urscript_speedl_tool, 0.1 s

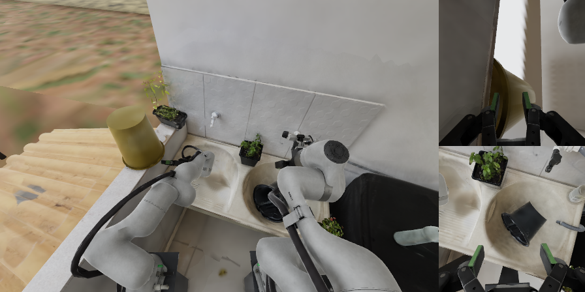R 319 675 464, 0 89 46, 100 0 0, 91. L -328 881 637, -62 -69 -38, 78 -50 -37, 42. Camera 1072, 0 75 66, 100 0 0

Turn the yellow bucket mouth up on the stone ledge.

speedl(in_tool([0.000, 0.000, 0.000, 0.00, 0.00, 0.00]), a=5) # right
rq_move(0) # right
speedl(in_tool([-0.017, -0.025, 0.000, -0.05, -0.05, 0.04]), a=5) # left
rq_move(138) # left
